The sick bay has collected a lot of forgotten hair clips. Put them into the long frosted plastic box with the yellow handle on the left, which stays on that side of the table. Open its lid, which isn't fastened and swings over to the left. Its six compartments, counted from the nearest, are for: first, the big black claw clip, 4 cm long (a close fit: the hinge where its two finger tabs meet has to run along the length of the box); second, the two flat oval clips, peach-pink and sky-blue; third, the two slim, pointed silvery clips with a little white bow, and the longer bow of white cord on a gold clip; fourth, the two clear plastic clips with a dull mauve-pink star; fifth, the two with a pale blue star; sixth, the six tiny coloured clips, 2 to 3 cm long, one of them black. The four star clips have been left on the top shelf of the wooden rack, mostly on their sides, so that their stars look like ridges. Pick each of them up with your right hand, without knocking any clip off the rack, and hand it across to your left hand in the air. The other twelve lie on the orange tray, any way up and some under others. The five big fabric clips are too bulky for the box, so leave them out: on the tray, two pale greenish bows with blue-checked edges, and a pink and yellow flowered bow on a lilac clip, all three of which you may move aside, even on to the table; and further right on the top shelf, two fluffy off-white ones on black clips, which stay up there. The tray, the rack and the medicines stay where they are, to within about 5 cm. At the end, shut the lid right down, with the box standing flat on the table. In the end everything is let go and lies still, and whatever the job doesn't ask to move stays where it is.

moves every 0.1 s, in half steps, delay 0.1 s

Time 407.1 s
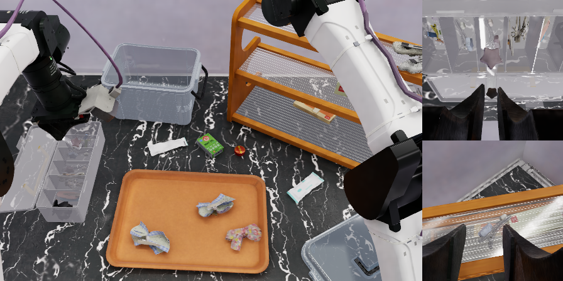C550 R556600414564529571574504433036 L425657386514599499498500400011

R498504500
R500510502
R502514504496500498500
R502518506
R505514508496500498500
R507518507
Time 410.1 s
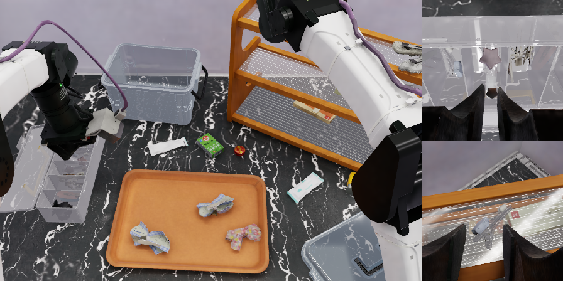C550 R557610416565531569573500431036 L425671385514599497498497400011

R502516494492496501495 L498500502504500500506
R502516494492496501495
R500516496492496501495
R500516496492496501495 L500494500
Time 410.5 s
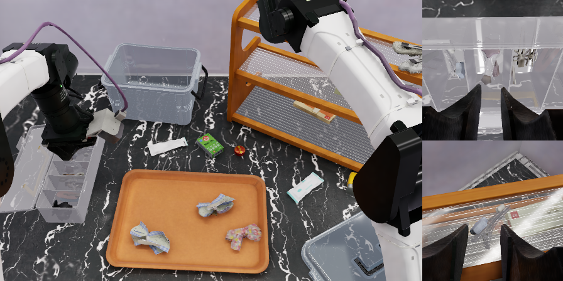C550 R558610415565531569573500431032 L425673385514599498498498400018

R500516496492496499495 L498492502
R500514496492496499508 L500492500
R500514498492498499500 L500494500
R498514498492498499500
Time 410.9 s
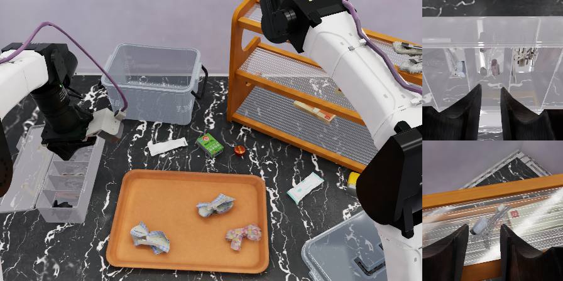C550 R558610415564531570574501432031 L425671385514599499498499400018

R500512500494500496500 L498496502
R500510500 L498490504
R500510500 L498480506
R500510500 L499468510
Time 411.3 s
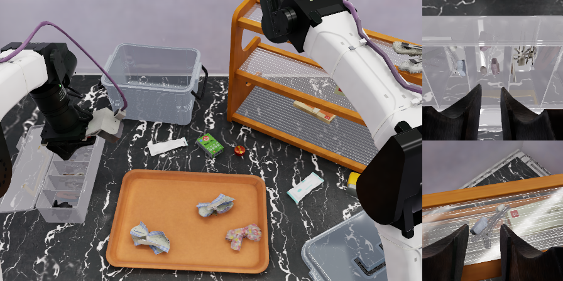C550 R558610415564532570574501432031 L425671385514599499498500400018

R498512502 L499454508
R498510504 L500452502
R498510504 L500464496
R498510504 L499468492492500501500
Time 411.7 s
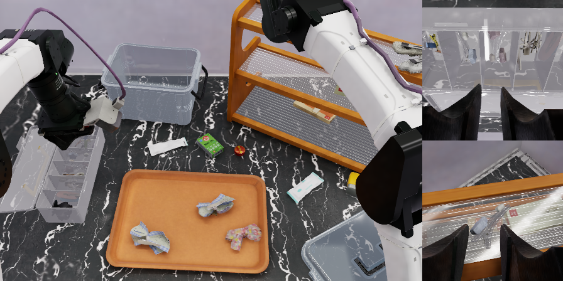C550 R558610415564532570574499433031 L425663387514599502498503400018

R498510504 L499474490492500501500
R498510504 L499476492494500500500
R498510504 L499484492494500500500
R498510504 L499486492494500500500
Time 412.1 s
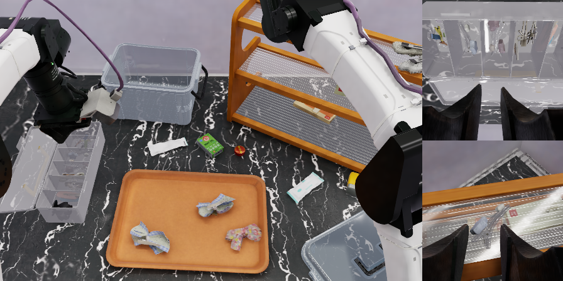C550 R558610415564532570574499433031 L425659387514599501498502400018

R498510504 L500484496
R498510502 L500480498
R498510502 L500484498
R498510502 L500490498
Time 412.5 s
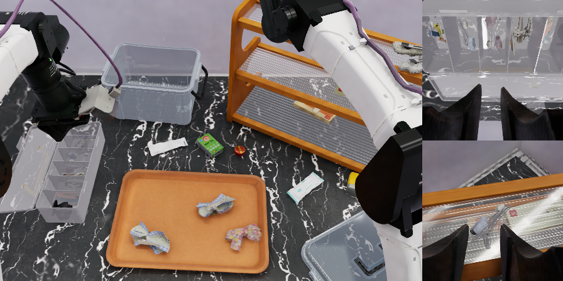C550 R558610415564532570574499432031 L425656386514599502498502400018

R498510502
R498510502
R498510502
R498510502
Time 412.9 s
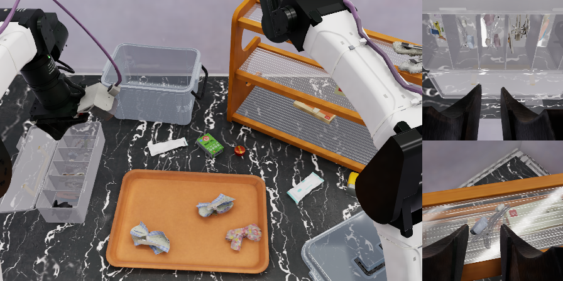C550 R558610415564532570574499432031 L425655386514599501498501400018

R498510502 L500506502
R498510502 L500510500
R498510502 L500514498494500500500
R498510502 L500514500
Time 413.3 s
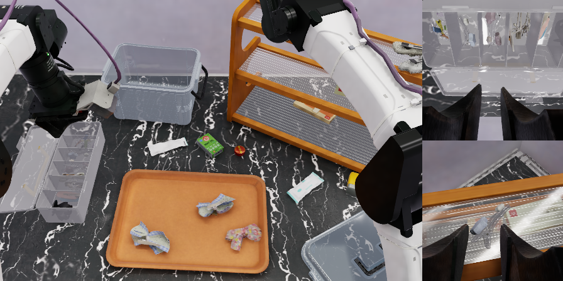C550 R558610415564532570574499432031 L425654386514599501498501400018

R498510502 L500510500
R498510502
R498510502
R498510502
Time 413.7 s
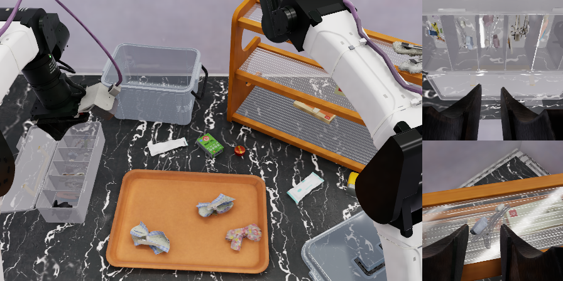C550 R558610415564532570574499432031 L425656386514599499498499400018

R498510502
R500492496502498500500
R499474492506498502500
R501448482512500501500
R502420474516498503500
R504412472518498503500
R509386459524500504500
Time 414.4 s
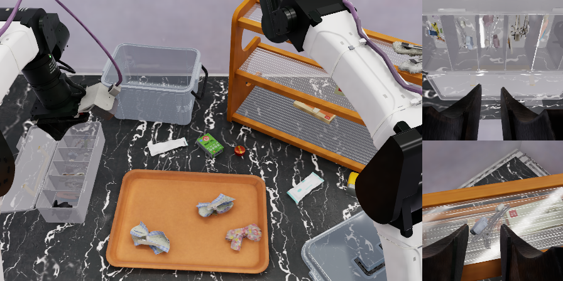C550 R558610415564532570574499432031 L425656386514599499498499400018

R510360447531498506500
R510360449533500505500
R507364457535500509500
R505356459541500511500
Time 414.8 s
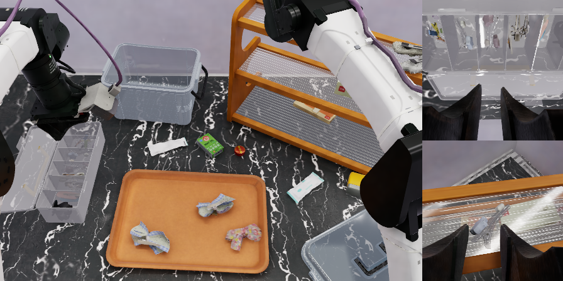C550 R559606411564532570575496434031 L425656386514599499498499400018

R503366460541498507500
R502366456541494505500
R498362456543492505500
R499358468547494508500
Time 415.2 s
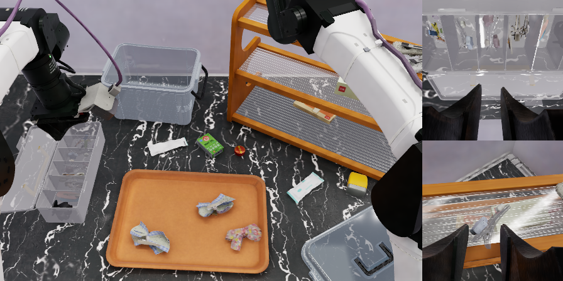C550 R559605408563531572577492436031 L425656386514599499498499400018

R498360472547494510500
R496372474545492508500
R494380472543490507500
R492380471543488505500
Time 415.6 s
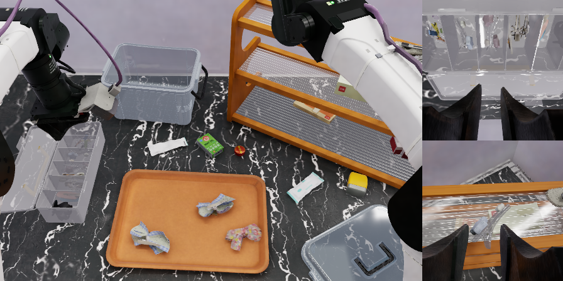C550 R559602406561527575579490439031 L425656386514599499498499400018

R492374471545486506500
R491370469545484506500
R491370469545484506500
R491370467545482504500
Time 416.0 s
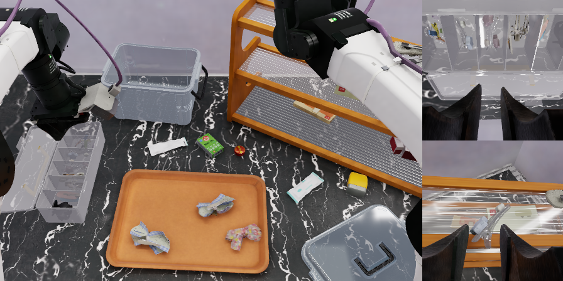C550 R558602404557524579582487445031 L425656386513599499498499400018

R489372465544480502500
R485376461544476500500
R482374457544474498500
R476374452546468494500
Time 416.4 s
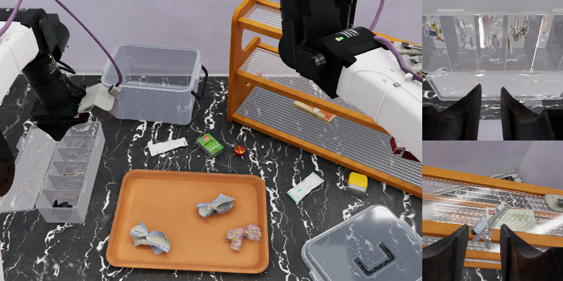C550 R557602401550521584587481454031 L425656386513599499498499400018

R472376448546464492500
R465378443547458488500
R463376443547456486500
R461376441547454486500
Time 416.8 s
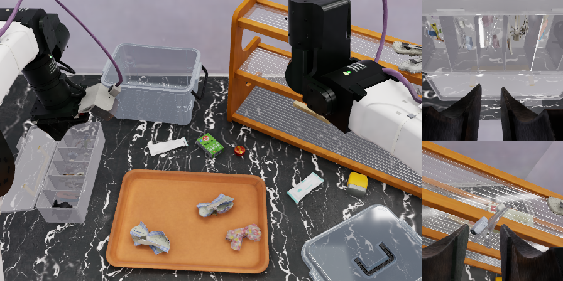C550 R553603396535516592591470470031 L425656386513599499498499400018

R459376441547454486500
R459380441547454486500
R459384441545452486500
R457388443545452486500
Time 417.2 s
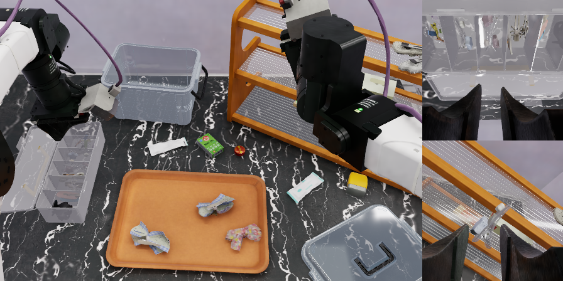C550 R547604389512511599589454494031 L425656386513599499498499400018

R457390443543452486500
R453396446543452486500
R451400446543452486500
R450406450543450486500
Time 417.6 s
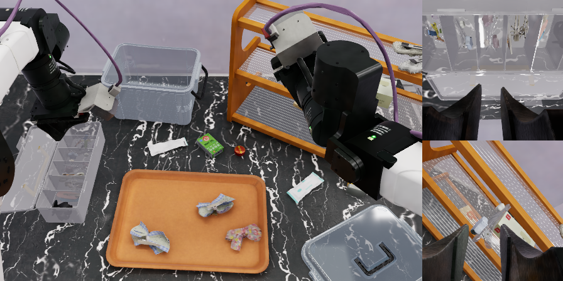C550 R541607383491511599580442514031 L425656386513599499498499400018

R448410452543450486500
R446410454543450486500
R446412458543450486500
R445414460543452488500
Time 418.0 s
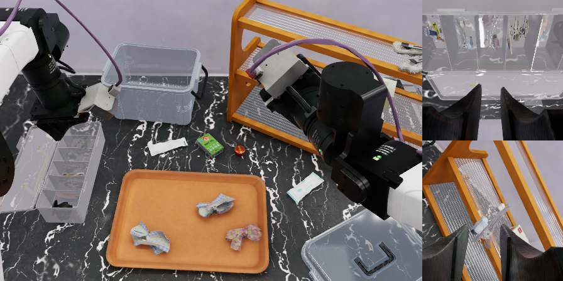C550 R534613379469515594564431532031 L425656386513599499498499400018

R445416462543452488500
R447418466543452488500
R445420468543450488500
R452418472543454490500 L525484492499500492512
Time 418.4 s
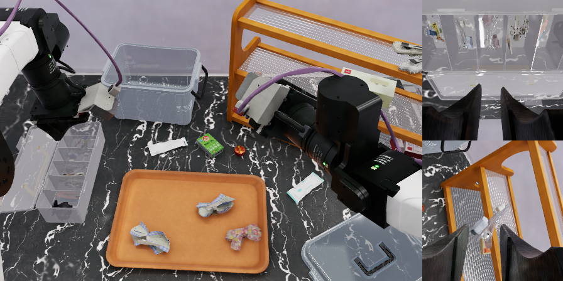C550 R527618376453520586547424544031 L425656386513599499498499400018

R454422474541458491500 L549470482499500484512
R462426479538464493500 L566458477498500478509
R464432483536468493500 L586448471498500472500
R464442483533468491500 L596442468497498468500
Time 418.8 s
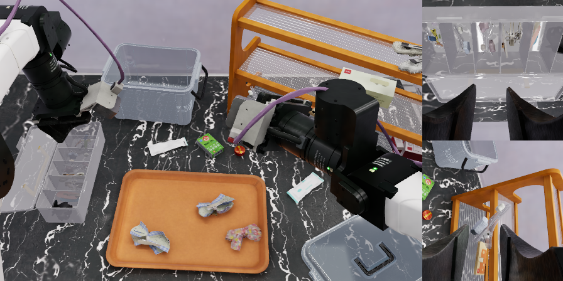C550 R520620372437522575529418549031 L429653384517599498498499400029

R467442485531470491500 L594444470497498466500
R465442485531470491500 L594446468495496464500
R465442487531468491500 L596448466495496464500
R463436489532470493500 L594452468495496464500
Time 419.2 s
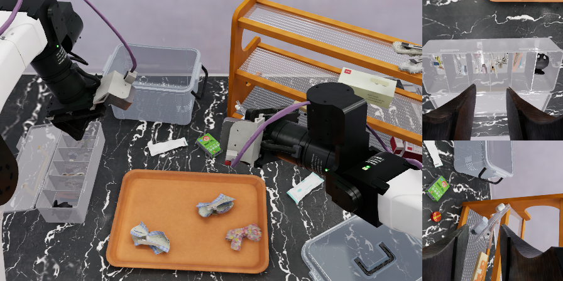C550 R515626370430530565512415552031 L441647380529596497497498400029

R461430491534468493500 L600452466495498464500
R457422493536468493500 L602452466495498462500
R457414495538468495500 L598454468495498462500
R456414498538468495500 L600456468493496462500
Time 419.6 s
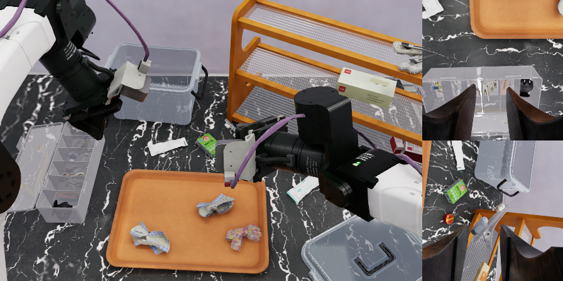C550 R511634368425541552492416554031 L454640374542590496496498400029

R454418496536466495500 L600456466493496460500
R451422494534466495500 L598460466491496463500
R447424492534464495500 L602460468493498460500
R445426492534464495500 L602460474493498462500
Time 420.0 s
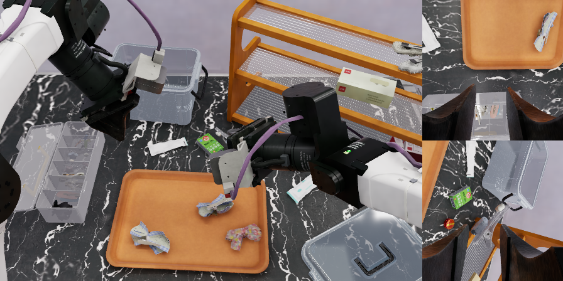C550 R508638366423548542475417550031 L466634369554584494496496400029

R447426492532466497500 L596464476493498462500
R456420498532474503500 L577472486495498468500
R454424496530472502500 L552482494496498476500
R450426498530470500500 L532486503497498482500
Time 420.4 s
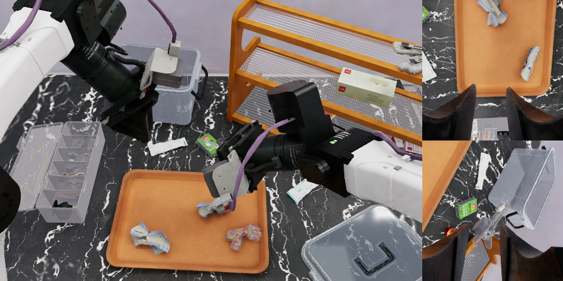C550 R504642364423555532462420546031 L476631365563578493496494400029

R446426500530468500500 L523490506499498486500
R454422502530474504500 L519494507499500488500
R460424499529476506500 L519494507499500488500
R460420501529478508500 L518494505499500488500
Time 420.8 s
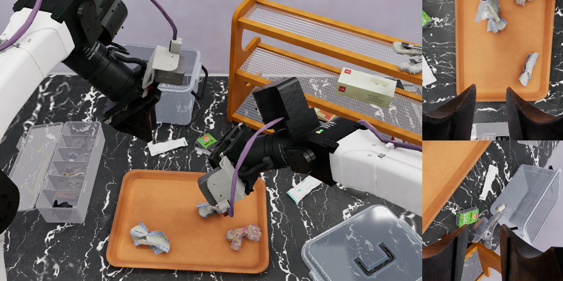C550 R501645363425562523450424541031 L477630365564576493497494400029

R456418504529480510500 L516496505499500490500
R456420506529480510500 L510498503498500494500
R456422506527480510500 L506500502
R456420508527480510500
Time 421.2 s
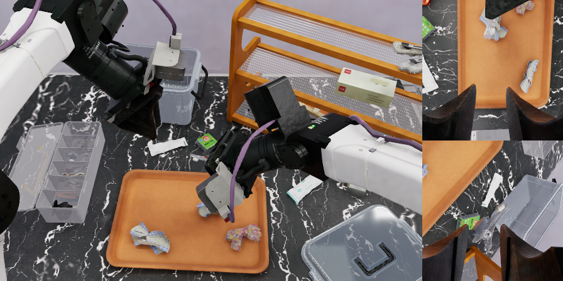C550 R499646362426565519444426537031 L479629365567574493496494400029

R459418509527484512500
R462414507527486514500 L498504502
R467412509528490518500 L498504502
R469410513526492520500 L498504502
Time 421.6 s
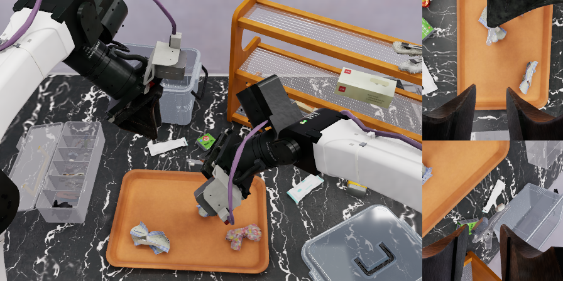C550 R498648361428568514439428533031 L479629365568573493496494400029

R467408515526494520500 L500504502
R467408517526494520500 L498504502
R471412514524496520500 L498506500
R479428512521496516500 L498506500
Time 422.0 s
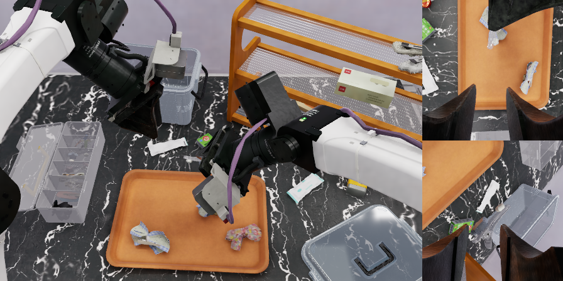C550 R495644362426565516440425529031 L479629366568573493496494400029

R489446509517498513500
R493462507511500509500
R495480506506500505500
R496496504
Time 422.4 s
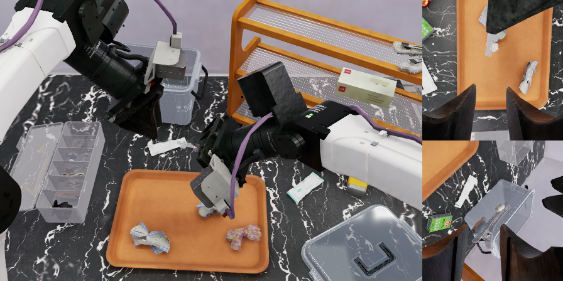C550 R494636362422559519445420523031 L479629366568573493496493400029

R500504502
R502506500
R502508500
R502508500
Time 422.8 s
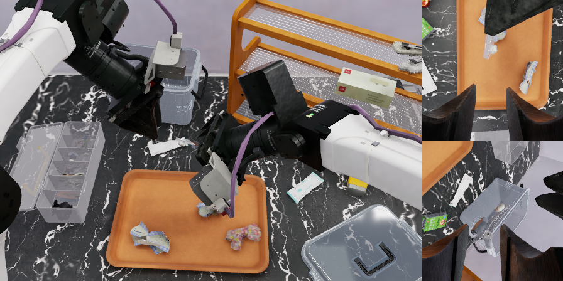C550 R494636363422559520445419522031 L479629366568573493496493400029

R502506500
R502508500
R502506500
R502506500
R502506500
R502506500 L510512501493506487500
R502506500 L522522500488512473500
R502506500 L534530499481516461500
R502506500 L538530499478518456500
R502506500 L534518501485514459500
R502506500 L532504497491510467500
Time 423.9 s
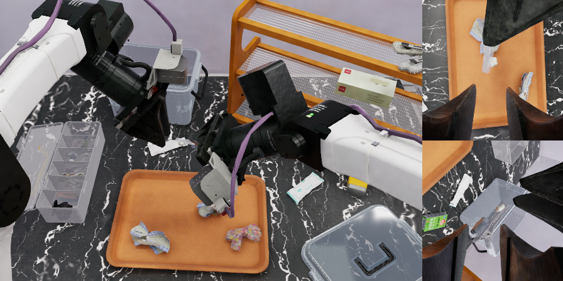C550 R494636363422559520445419522031 L484636366576563481489484402029

R502506500 L531492491496508474500
R502506500 L532486493500506478500
R502506500 L532488495501504482500
R502506498 L526492496501504484500
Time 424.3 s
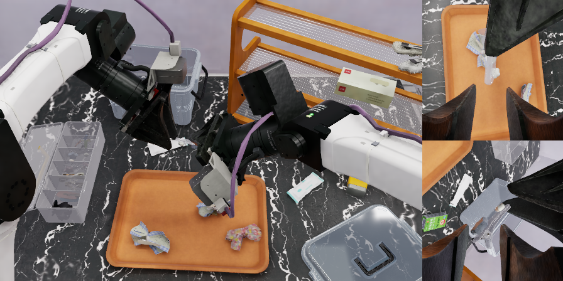C550 R494636363422559520445419522031 L486636366579557479486483402029

R502506500 L528492494499502488500
R502506500 L529492492499502488500
R500506500 L527492492497502490500
R500504500 L521488492497502490500
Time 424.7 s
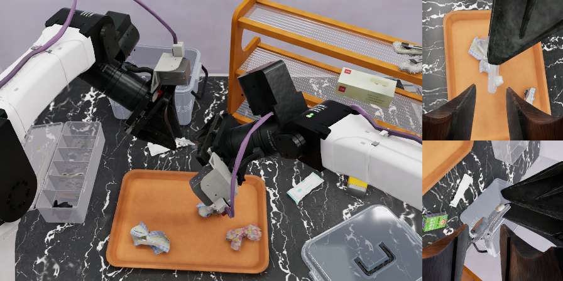C550 R494636363422559520445420522031 L488637366580556478485483403029

R500504500 L515484493499500490500
L512486495499500490495
L512486495499500490495
L511484493499500490494
